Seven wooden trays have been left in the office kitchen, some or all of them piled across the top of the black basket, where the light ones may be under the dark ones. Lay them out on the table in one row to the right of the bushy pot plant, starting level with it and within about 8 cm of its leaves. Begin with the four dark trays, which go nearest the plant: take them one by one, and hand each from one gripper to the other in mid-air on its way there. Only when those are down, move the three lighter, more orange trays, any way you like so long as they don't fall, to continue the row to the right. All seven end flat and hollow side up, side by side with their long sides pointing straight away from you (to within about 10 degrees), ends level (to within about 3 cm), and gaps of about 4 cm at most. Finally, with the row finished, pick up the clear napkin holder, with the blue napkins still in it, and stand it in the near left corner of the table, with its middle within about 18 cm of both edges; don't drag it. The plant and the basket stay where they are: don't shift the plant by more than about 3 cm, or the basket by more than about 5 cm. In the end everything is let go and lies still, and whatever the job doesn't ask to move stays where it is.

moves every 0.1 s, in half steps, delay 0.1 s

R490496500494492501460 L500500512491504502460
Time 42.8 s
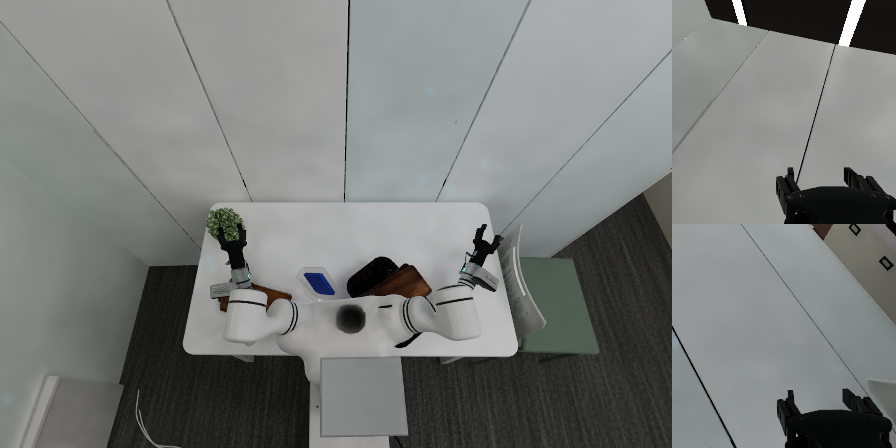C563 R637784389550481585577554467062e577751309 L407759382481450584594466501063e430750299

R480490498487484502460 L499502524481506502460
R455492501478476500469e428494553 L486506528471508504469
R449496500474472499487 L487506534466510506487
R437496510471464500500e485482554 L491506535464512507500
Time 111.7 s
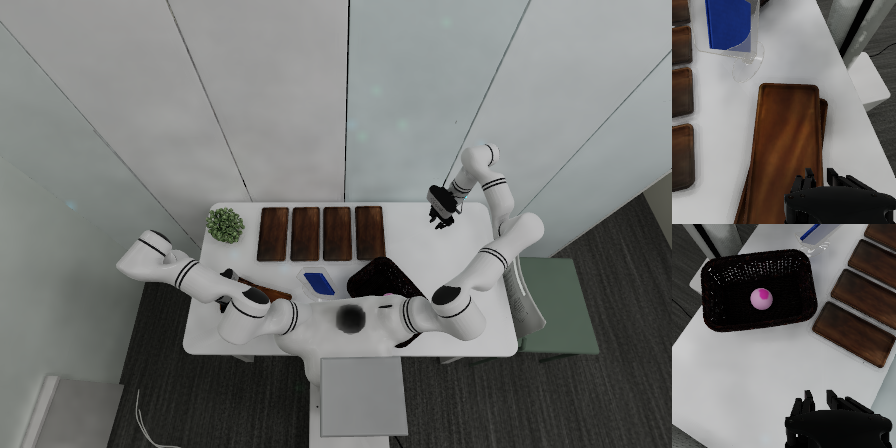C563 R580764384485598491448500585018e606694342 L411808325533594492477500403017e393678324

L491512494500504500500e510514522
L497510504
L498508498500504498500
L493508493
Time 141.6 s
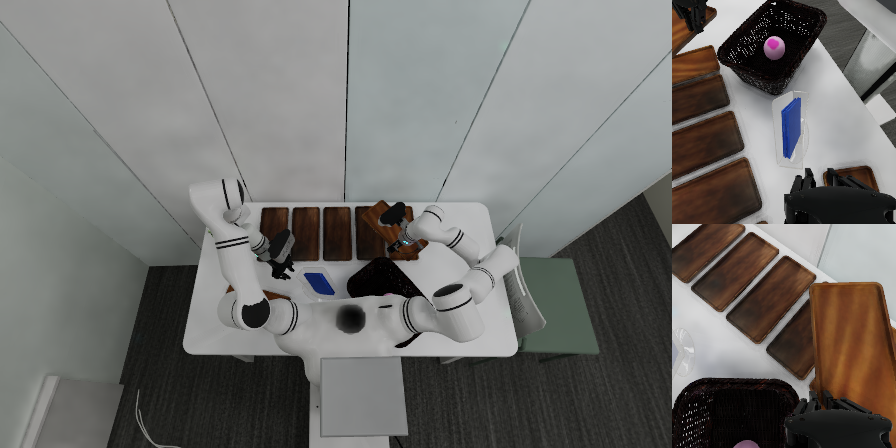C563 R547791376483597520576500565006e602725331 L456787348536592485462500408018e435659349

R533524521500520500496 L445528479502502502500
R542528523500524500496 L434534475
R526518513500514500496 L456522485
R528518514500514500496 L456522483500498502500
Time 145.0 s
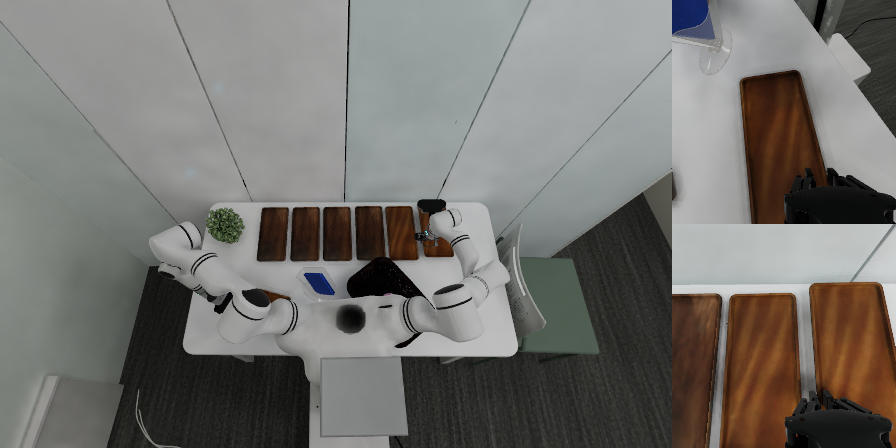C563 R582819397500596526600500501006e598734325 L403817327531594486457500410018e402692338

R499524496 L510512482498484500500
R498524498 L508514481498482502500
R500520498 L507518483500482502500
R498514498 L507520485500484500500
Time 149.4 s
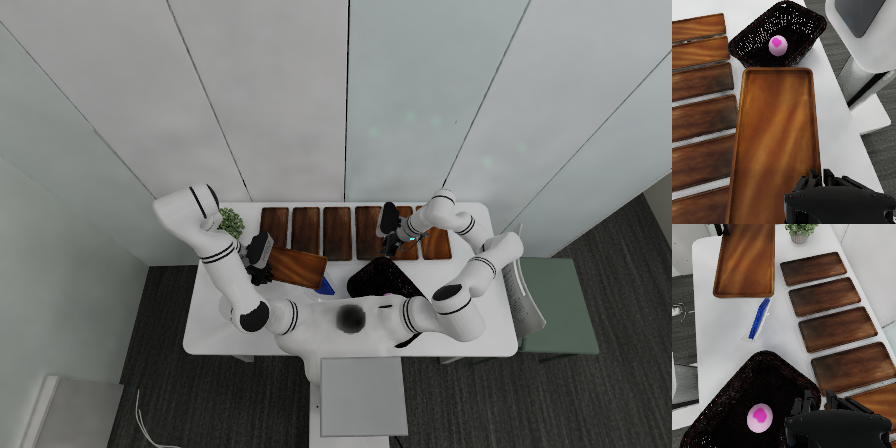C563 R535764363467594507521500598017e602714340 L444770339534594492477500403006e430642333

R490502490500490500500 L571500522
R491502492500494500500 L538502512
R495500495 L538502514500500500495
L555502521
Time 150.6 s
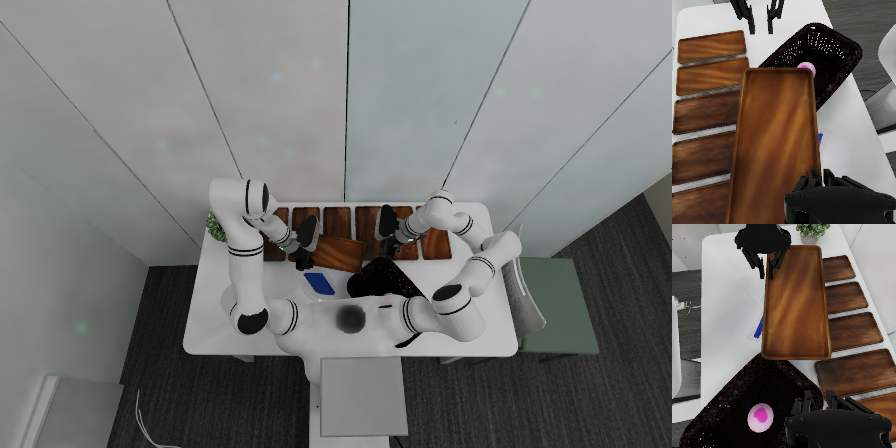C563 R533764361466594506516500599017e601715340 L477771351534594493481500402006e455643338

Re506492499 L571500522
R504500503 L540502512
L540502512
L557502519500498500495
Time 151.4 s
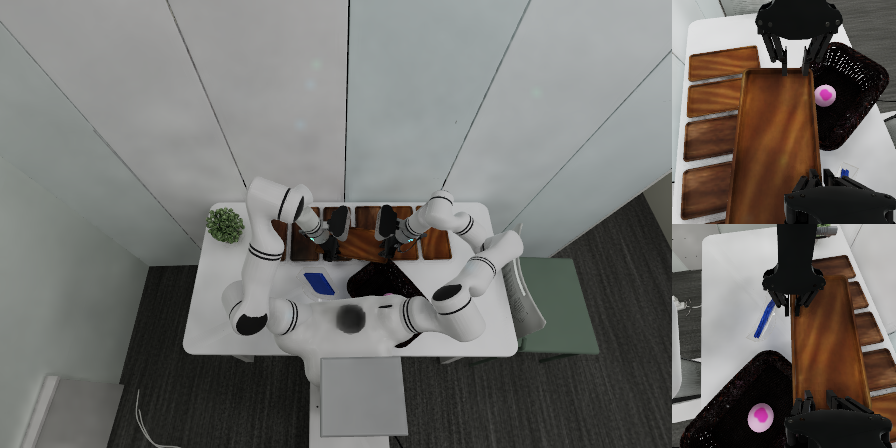C563 R533764361466594506516500599017e602714340 L499771359534594494483500401006e471648337

L544500515
L535502507
L526502505
L520502504
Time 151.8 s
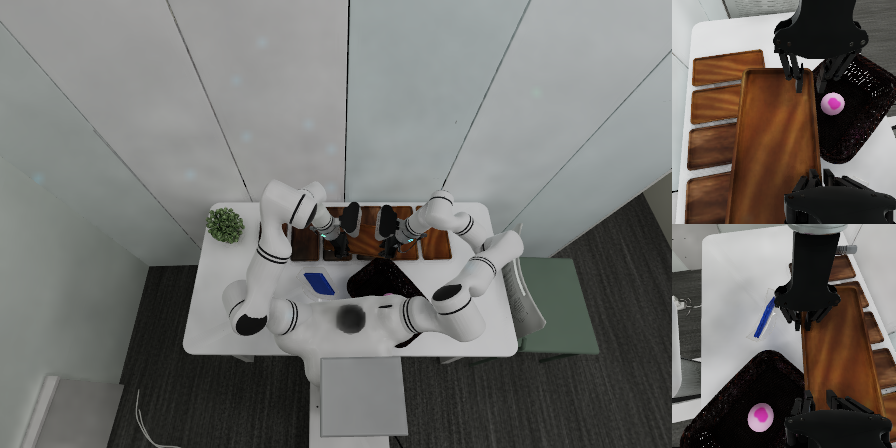C563 R533764361466594506516500599017e602714340 L506772362533594495484500401006e477650336

L517500505
L517500505
L516500503
L512500502500500500495
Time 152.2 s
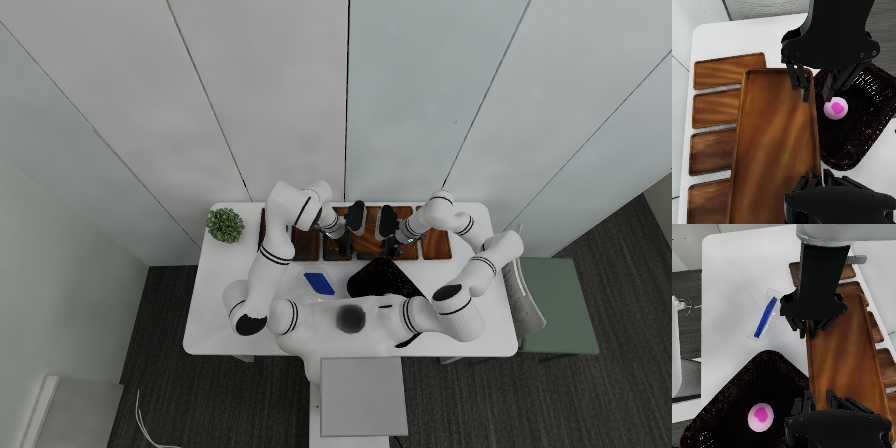C563 R533764361466594506516500599017e602714340 L510772364533594495484500401006e479652335

L512500502
L513500505
L512498502
L506498501
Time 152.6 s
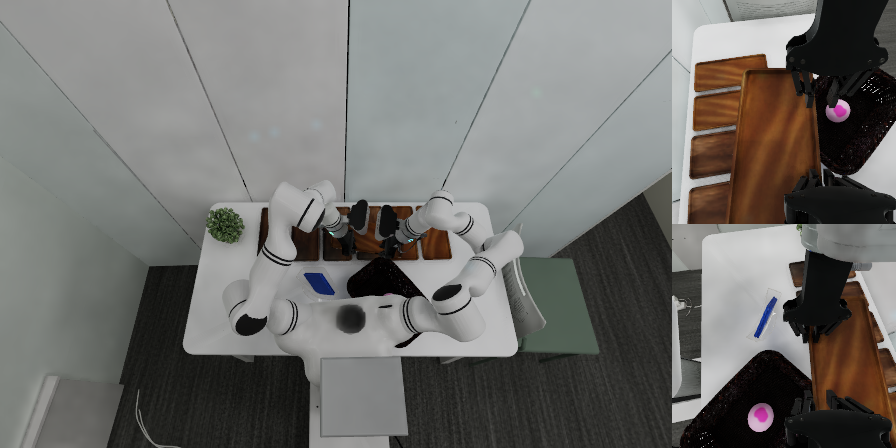C563 R533764361466594506516500599017e602714340 L512772364533594495484500401006e480652335

L504500499
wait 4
R498510502
R495520503
R495516503
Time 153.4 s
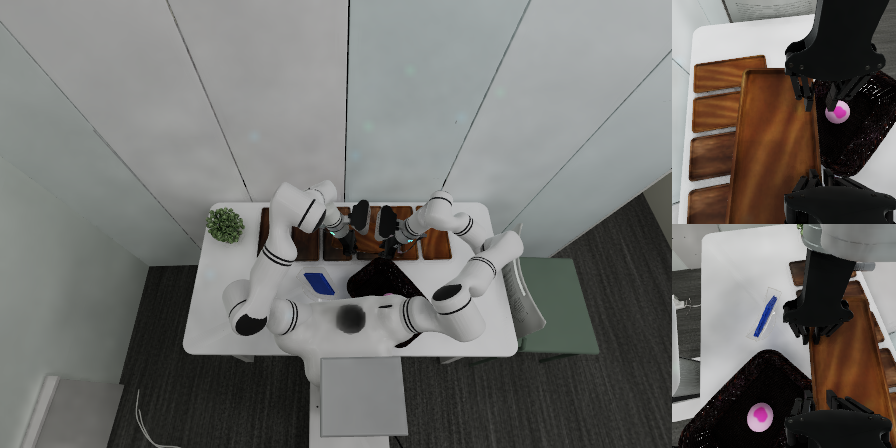C563 R533766361467594506515500599017e602714340 L512772364533594494484500401006e481653335

R495514503500502502500
R495516503
R498516502
R498510502
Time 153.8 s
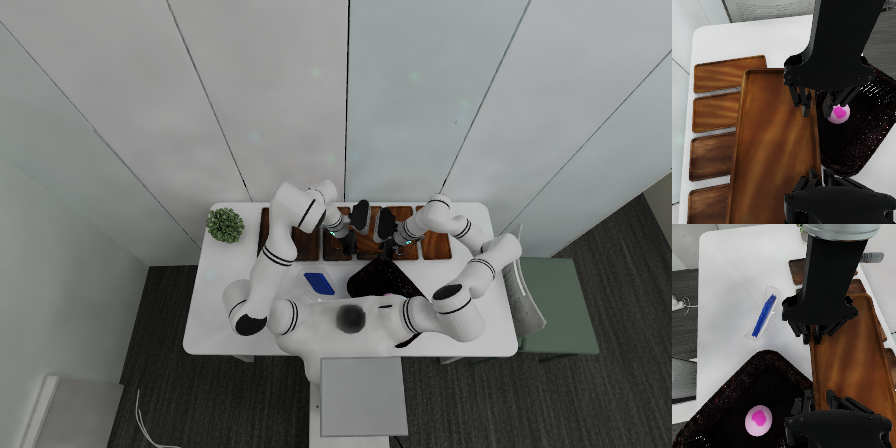C563 R532769361466594506516500599017e601717339 L512772364533594494484500401006e481653335

R498512502
R498514502
R498510500
R498506500500500502493
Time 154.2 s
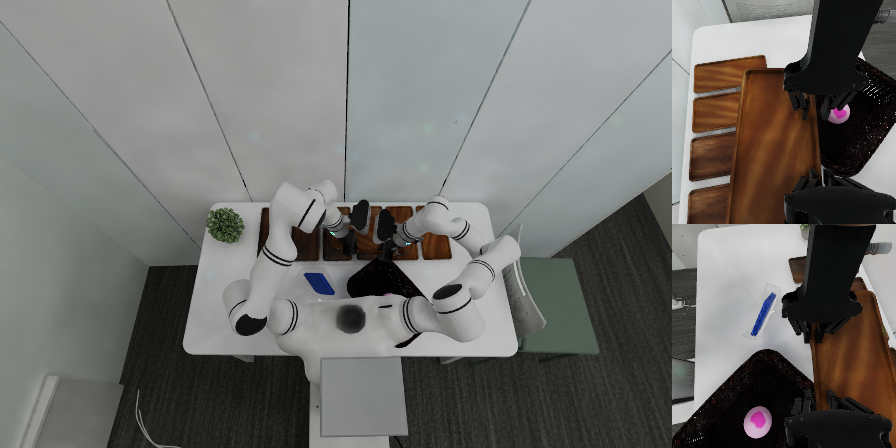C563 R532771362466594506516500599017e601718338 L513772364533594494484500401006e481653335

R500506502500500502493
R500504502500502500485
R500502500500502500489
hold
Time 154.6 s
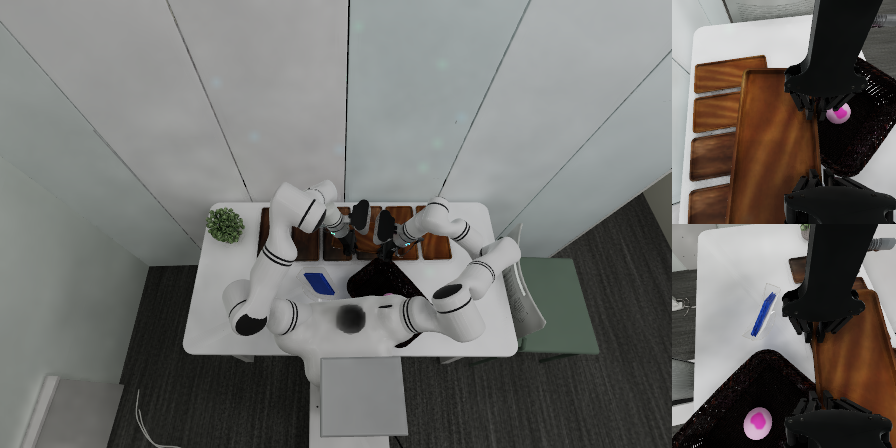C563 R532772362465594506516500599006e602719337 L513772364533594495484500401006e481653335

hold
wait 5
L498500500500498500514
L498500500500498500513
L500500502500500500509
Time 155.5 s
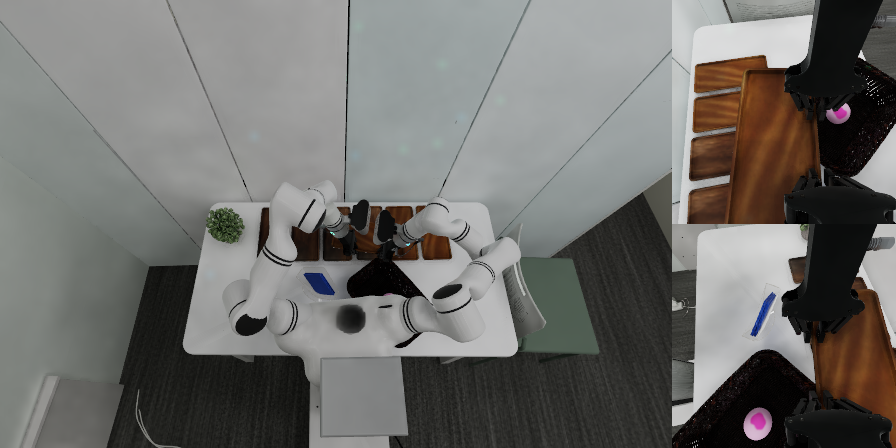C563 R532772362465594506516500599006e602719337 L513772364534594495485500401012e481653335

hold
hold
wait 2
L498486500
L498470500
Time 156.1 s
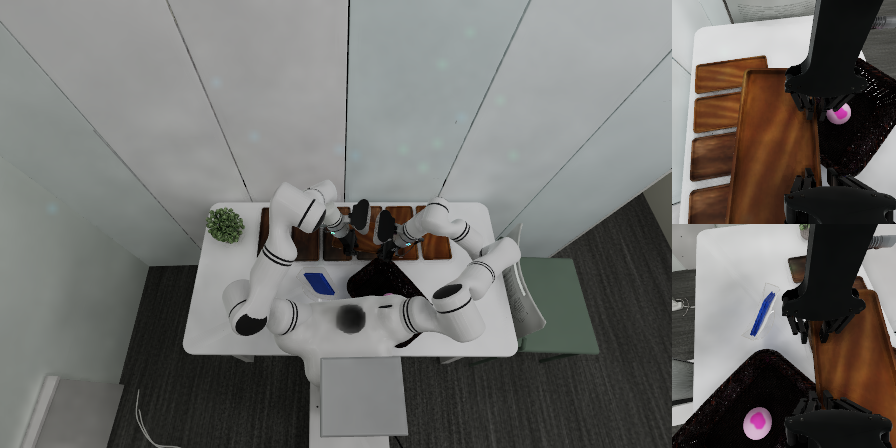C563 R532772362466594506516500599006e602719336 L513771364534594495485500401017e480652335

R511506506500506500496 L479466494500508498500
R526512511500512500496 L456472487500514498500
R540520516500518500496 L439490488498516498533
R545522519500520500496 L437504488499518496533
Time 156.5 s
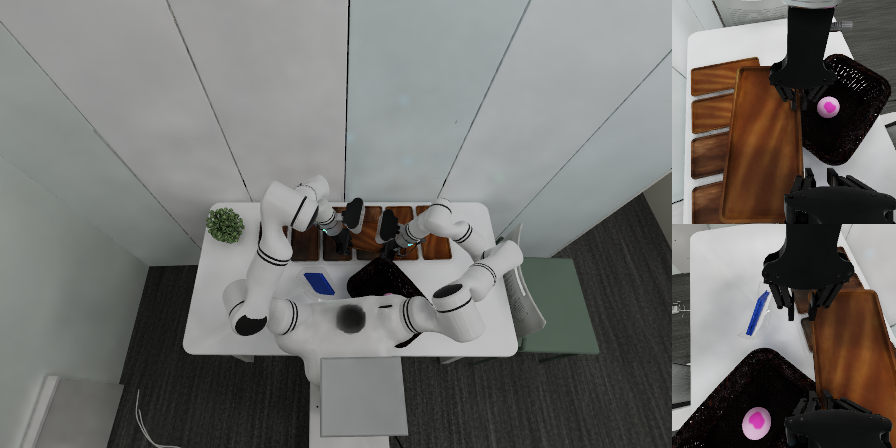C563 R535774363465593508522500598006e604720334 L506766362534594492477500403023e476648334

R543522519498520498496 L436510485498516498521
R549524520498522498496 L436510485500516498505
R553526523500524498496 L434512485500518498500
R557530521500524498496 L433514487498516500500
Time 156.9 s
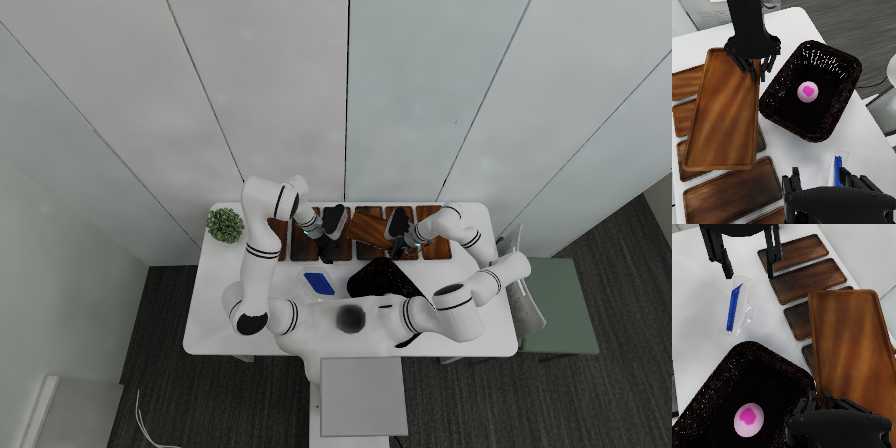C563 R544778367467594512536500593006e608722327 L493768359534593487462500407049e467648339

R558530524500526500496 L438516486498516498500
R564532525500530500496 L438518484498516498500
R555528519500524498496 L447516488498512500500
R553528519498522498496e500518471 L465516493498508500500
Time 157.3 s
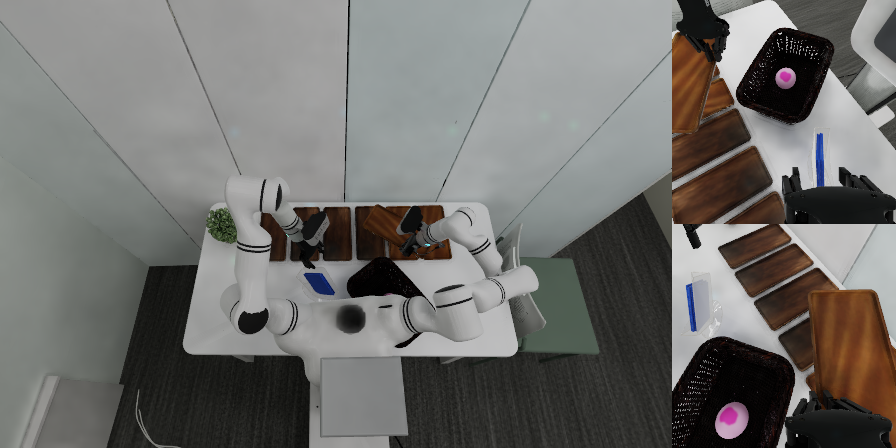C563 R555784372470594519553500585006e611725319 L479772355532593482451500413049e458650343

R558528524500526500496e497518473 L474520495500506498500
R549528518498524500496 L480518496500506498500
R549528518498524500496 L490510498
R555528523500526500496
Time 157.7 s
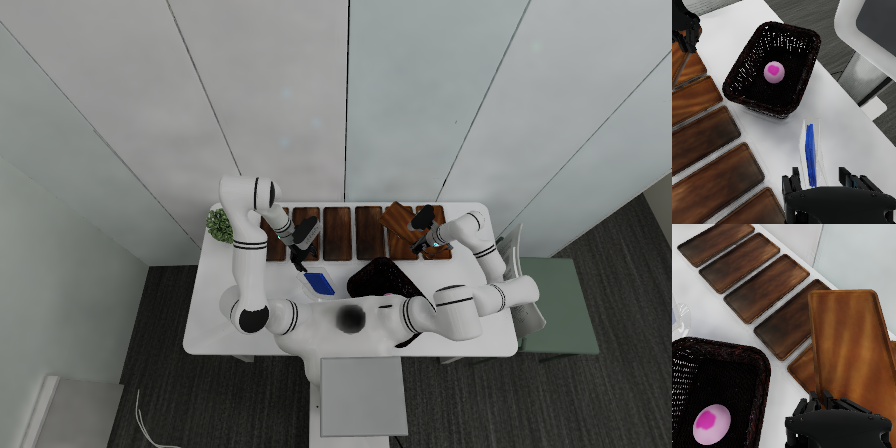C563 R566790376474594523567500574006e611727313 L474776354532593480447500415049e454652345

R551528518500524498496
R549528518500524498496
R557530523500526500496
R553526519498524500496
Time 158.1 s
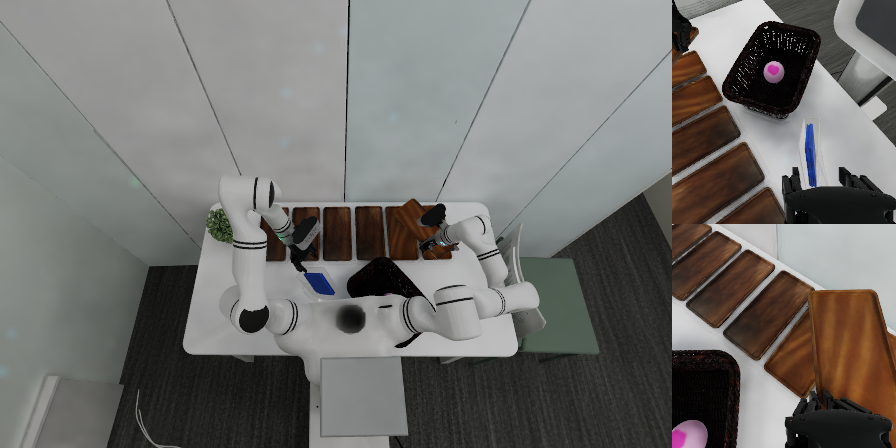C563 R577795381479594528580500560006e611729310 L474776354532593480446500416049e454652346

R549526520500522500496
R552528525500526500496
R551526518498524498496
R549526520500522498496e485514503
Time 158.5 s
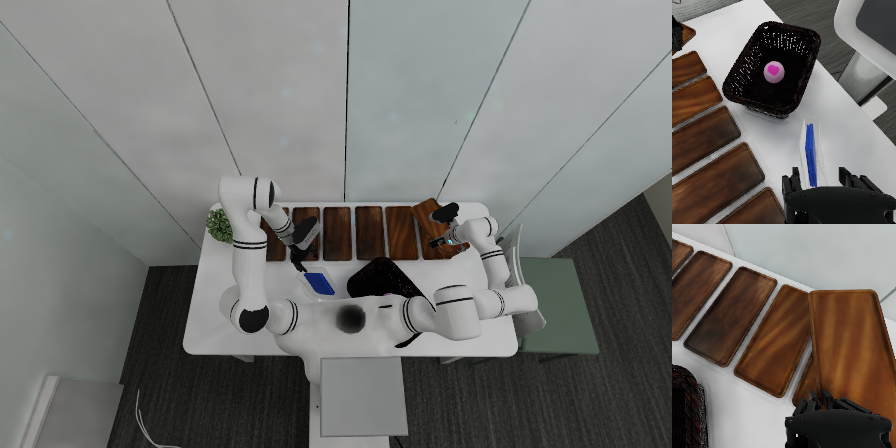C563 R588801385485594530589500545006e610730309 L474776354532593480446500416049e454652346

R554528525502526500496e484516507
R545526519500522500496
R545526521500522500496
R554528527500526500496
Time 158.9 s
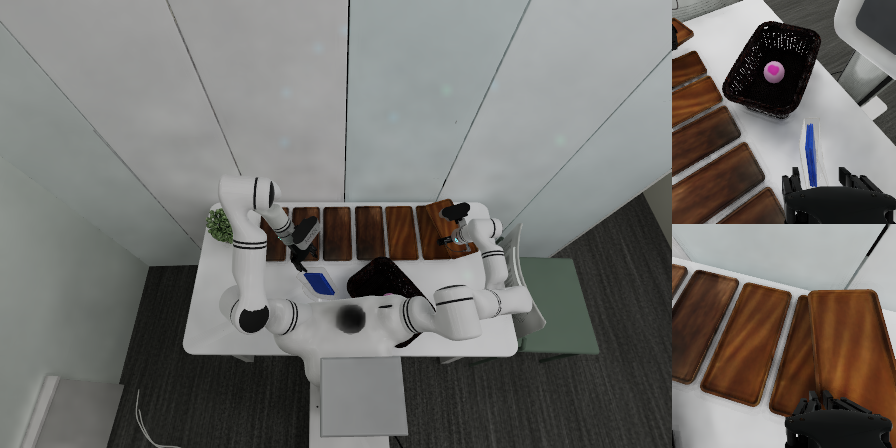C563 R599807390490594533596500528006e608732310 L474776354532593480446500416049e454652346

R549524520498522500496
R537520520500518500496
R533518519500516498496
R530518514500514498496
